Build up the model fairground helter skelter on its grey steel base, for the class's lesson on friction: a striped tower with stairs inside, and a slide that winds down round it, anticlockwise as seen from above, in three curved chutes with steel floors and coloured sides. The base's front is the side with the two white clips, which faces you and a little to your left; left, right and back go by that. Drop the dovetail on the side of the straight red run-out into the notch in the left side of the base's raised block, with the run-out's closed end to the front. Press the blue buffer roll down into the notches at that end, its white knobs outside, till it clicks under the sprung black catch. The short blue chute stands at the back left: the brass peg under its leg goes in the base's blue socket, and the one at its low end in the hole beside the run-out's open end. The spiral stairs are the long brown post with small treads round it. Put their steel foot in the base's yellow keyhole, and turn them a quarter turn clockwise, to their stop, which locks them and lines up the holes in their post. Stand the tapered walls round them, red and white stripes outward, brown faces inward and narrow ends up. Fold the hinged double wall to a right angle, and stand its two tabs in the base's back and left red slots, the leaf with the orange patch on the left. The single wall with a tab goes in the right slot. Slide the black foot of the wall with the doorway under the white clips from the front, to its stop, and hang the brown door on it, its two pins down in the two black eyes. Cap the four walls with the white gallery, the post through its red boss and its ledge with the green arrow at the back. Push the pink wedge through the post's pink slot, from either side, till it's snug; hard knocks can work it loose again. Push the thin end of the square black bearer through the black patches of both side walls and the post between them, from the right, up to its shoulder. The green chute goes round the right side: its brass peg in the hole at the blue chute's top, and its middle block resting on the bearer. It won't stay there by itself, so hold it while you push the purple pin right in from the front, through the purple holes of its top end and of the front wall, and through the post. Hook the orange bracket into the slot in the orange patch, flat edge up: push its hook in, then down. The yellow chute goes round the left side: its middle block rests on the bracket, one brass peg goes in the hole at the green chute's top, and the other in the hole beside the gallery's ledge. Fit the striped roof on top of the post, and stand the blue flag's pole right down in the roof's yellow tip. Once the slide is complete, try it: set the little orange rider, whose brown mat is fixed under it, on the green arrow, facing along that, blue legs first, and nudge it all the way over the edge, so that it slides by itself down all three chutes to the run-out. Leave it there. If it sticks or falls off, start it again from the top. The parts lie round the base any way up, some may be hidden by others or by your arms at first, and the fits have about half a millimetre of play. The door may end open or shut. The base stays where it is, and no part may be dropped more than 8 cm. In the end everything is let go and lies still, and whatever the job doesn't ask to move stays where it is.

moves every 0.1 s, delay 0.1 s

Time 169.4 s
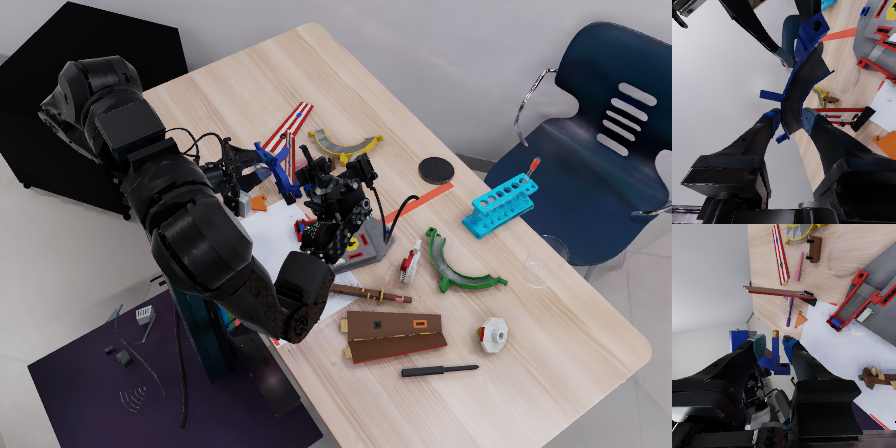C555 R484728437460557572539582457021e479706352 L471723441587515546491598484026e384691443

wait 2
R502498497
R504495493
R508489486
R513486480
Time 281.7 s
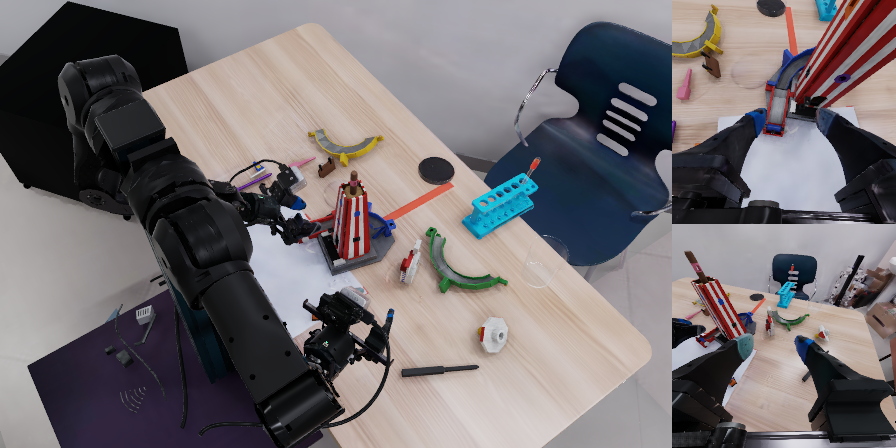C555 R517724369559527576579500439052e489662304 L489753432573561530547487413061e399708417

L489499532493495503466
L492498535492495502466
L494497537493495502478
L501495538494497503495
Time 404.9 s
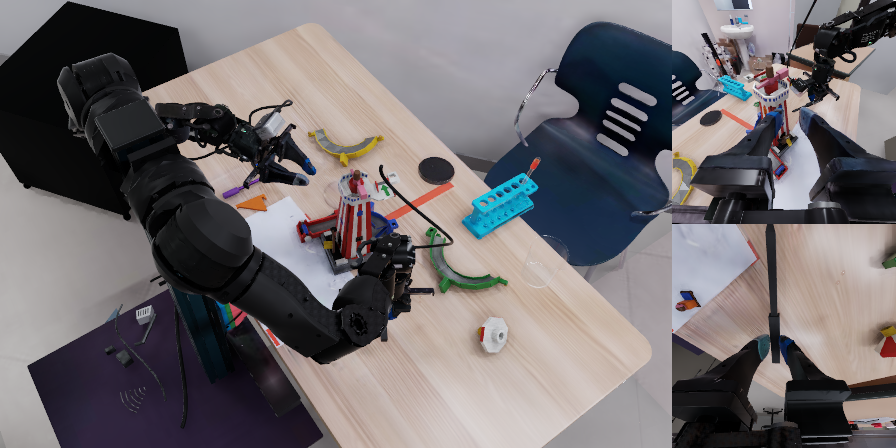C555 R521762379498600495600502502011e500689337 L491716425587520456455500411020e392695444

R502499501
R502498501
R501498501
R501499501
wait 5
R496499495501496501490 L494502507500496500500
R491499490502492503490 L488503514500492501500
R478499498504493504490 L480507519500489502500
R466500509505495504490 L476508520500488503500
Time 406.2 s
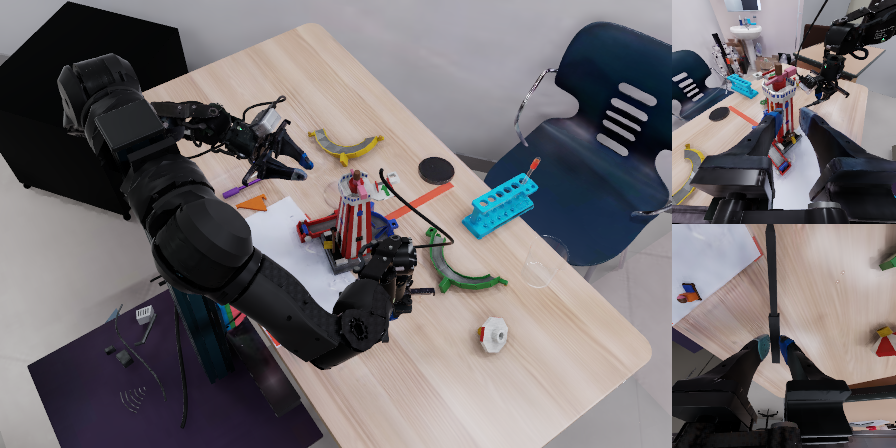C555 R521761378498600497600502507011e500688334 L489716429591520463462501408020e389694444

R464500516506495504490 L477510518500488503500e478481500
R464499515504495502490 L477509517499489503500
R462498513503497501490 L477509517499489503500
R459498512502496501490 L477509519500489503500
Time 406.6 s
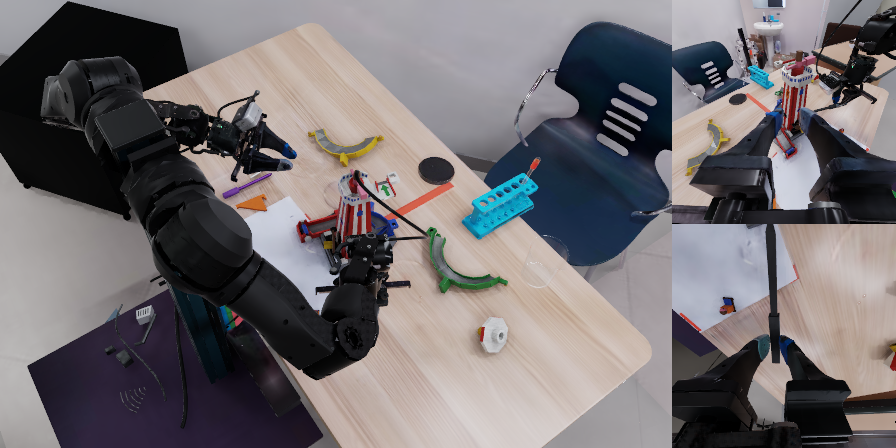C555 R509760383495600504599504511011e498689332 L481718438595521478478500402020e381688444

R473499508501497501490 L484507510499493503500
R473499510501497500490 L484507511499493503500
R469499511500497498490 L482505515500491501500
R457499515500495500490 L478507520500488502500
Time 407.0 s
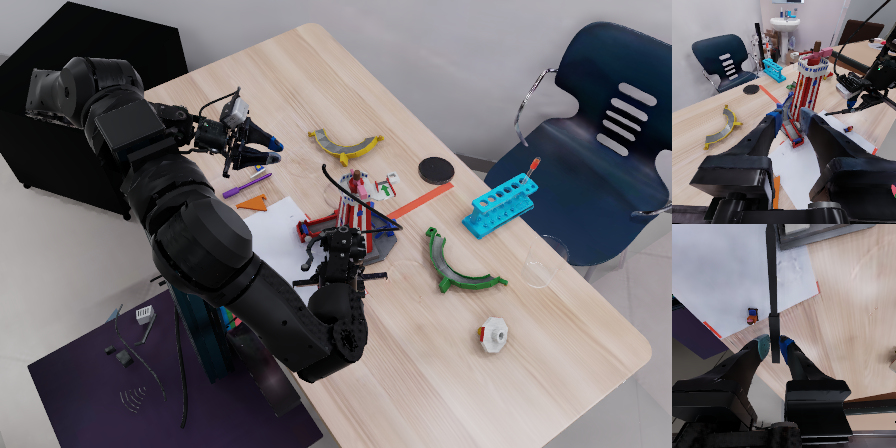C555 R499759387498600505599502513011e496691332 L475719444597522490490500400020e377683443

R470500510500496501490 L484507510499493503500
R475500512500496500490 L484507510499493503500
R472501515498495498490 L482505516500490501500
R462500522499493499490 L478506520500488502500
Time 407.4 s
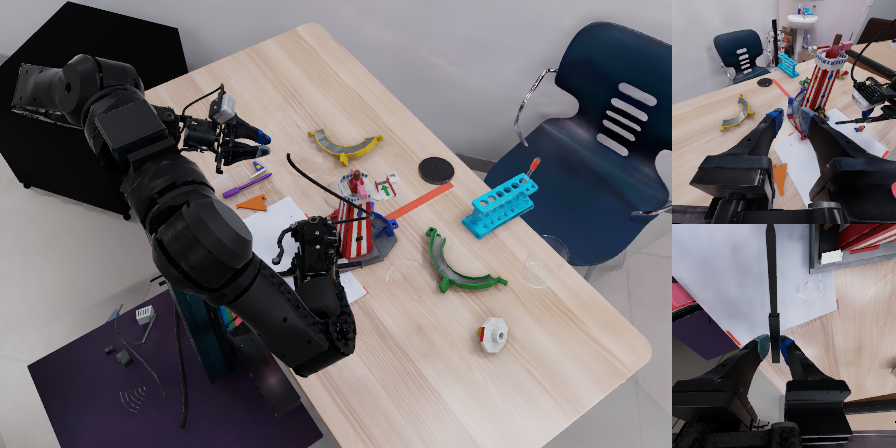C555 R489759391500600503599500517011e493695337 L469720450597524502502500400020e374680441

R467503526498492500490e483518529 L479508517499489502500
R477507530497491499490e482516534 L480508515499490502500e492496488
R482509530497493500490 L483507513499491502500
R490509525497494500490 L485505511499492501500
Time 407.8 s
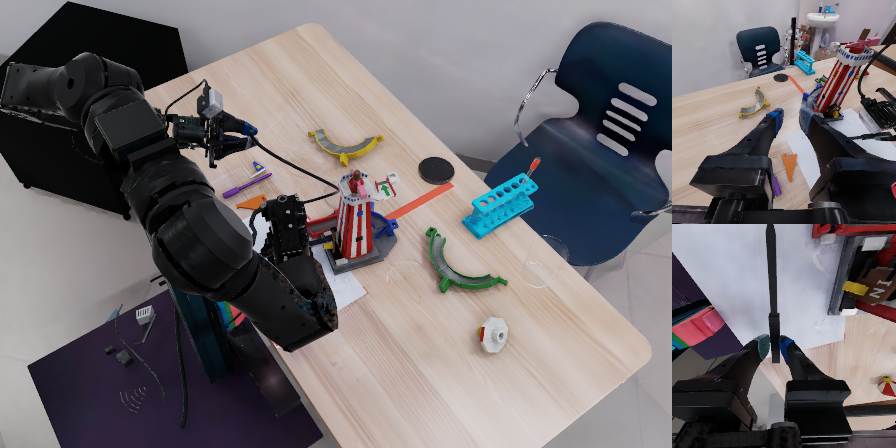C555 R477760403500600501596500527011e488701348 L463722457596525515516500401020e371677439

R498510521497494500490 L488504509499494501500
R501509518498495500490 L490504508500495501500
R500506511499497500490 L493503505500496501500
R499508506 L496502502
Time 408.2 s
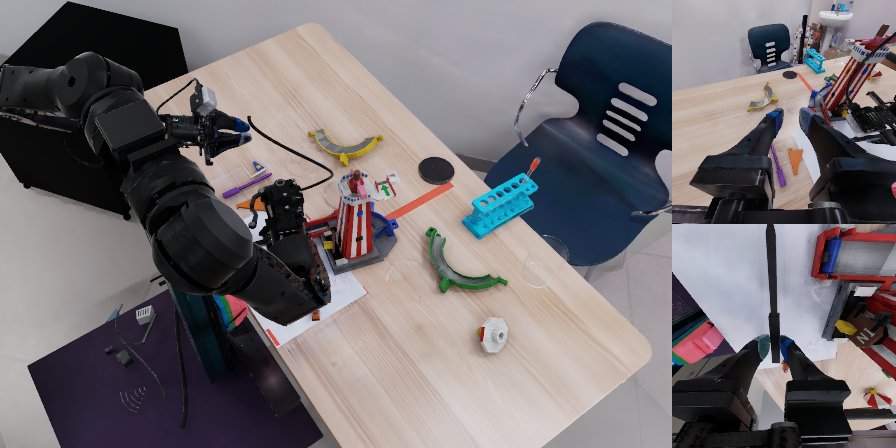C555 R476763410501600498594500533011e486702358 L460723460594526521522500402020e369677437

R499510504500498500490 L498501501
R498510504e491504505
R498508503e490504504
R496506502
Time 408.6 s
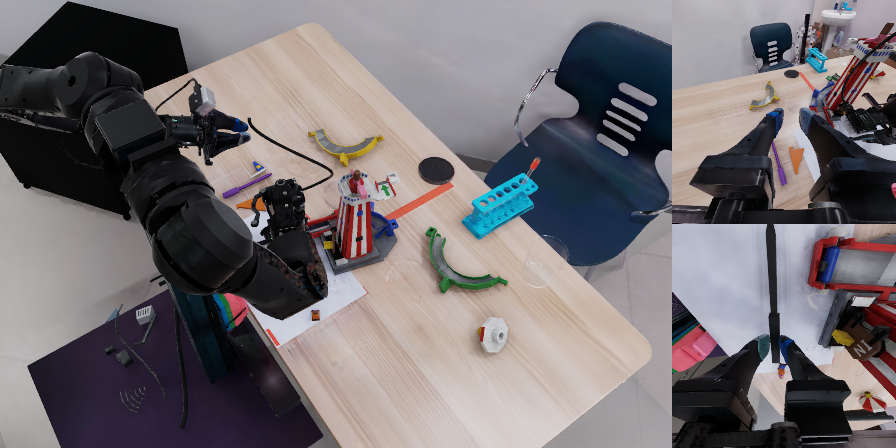C555 R477766412502600498594499535011e484702360 L459723461594526523524501403020e369676437

R497506500
R497507501
R496508501
R496507500
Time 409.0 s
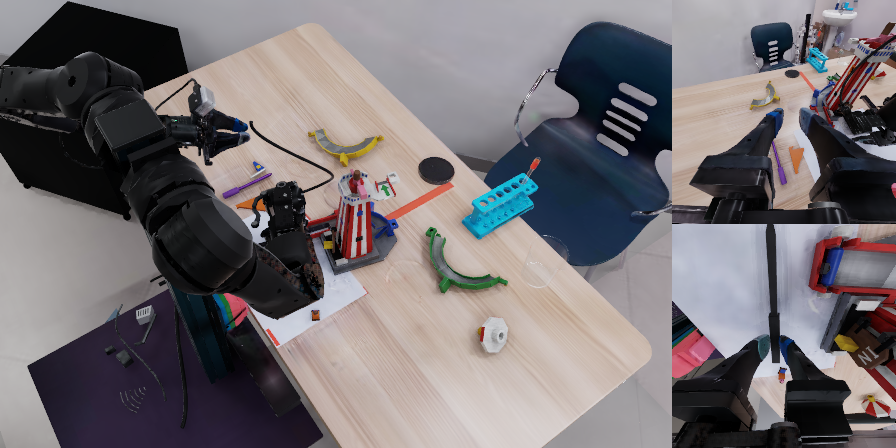C555 R477769412501600498594500535011e483703361 L459723461594526523524500403020e369676436

R496504500
R496502500
R496501500
R496501500
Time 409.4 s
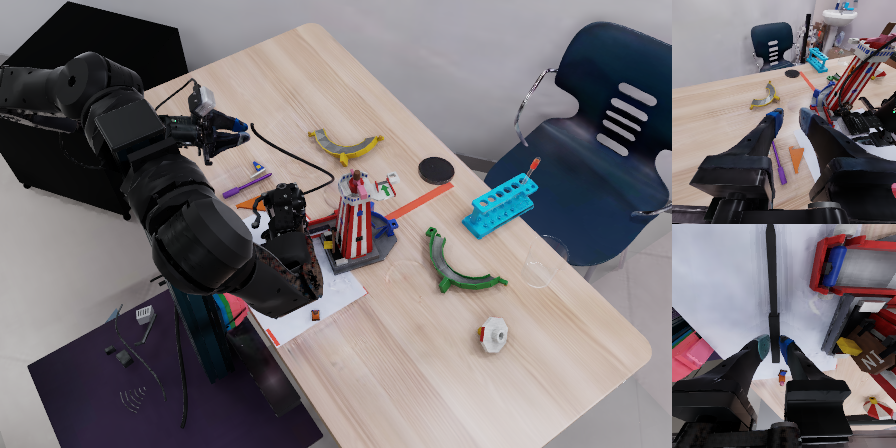C555 R477770412501600498594500534011e483703361 L459723461594526524524500403020e369676436

R497501501
hold
hold
hold
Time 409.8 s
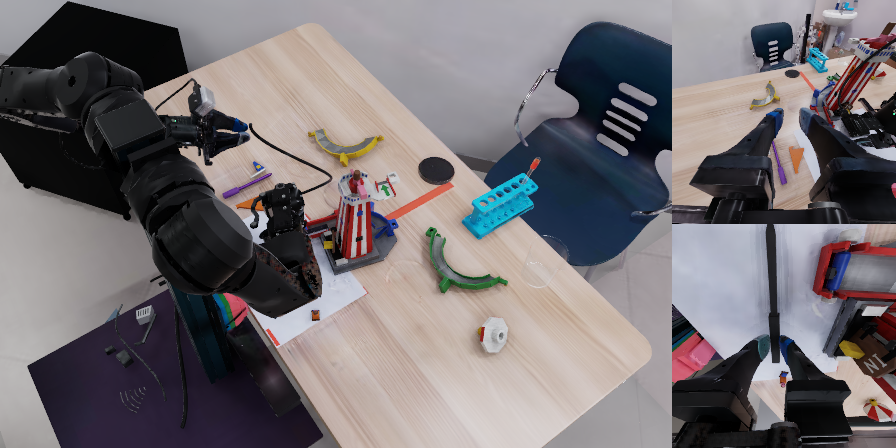C555 R476770413501600498594500535011e482703361 L459723461594526524524500403020e369676436

hold
R499503501
R498505502
R498505502
R499504501
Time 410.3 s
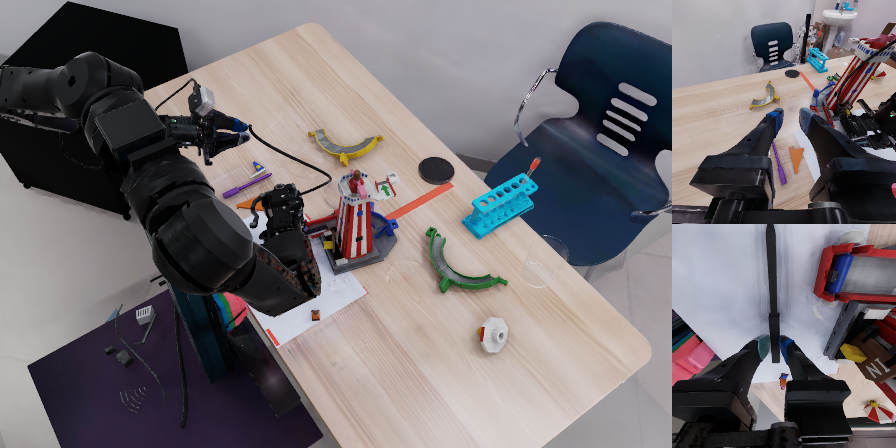C555 R476771413501600498594500535011e482703362 L459723461594526524524500403020e369676436

R500503500
R500502499
R500502500
R500502500e493503500
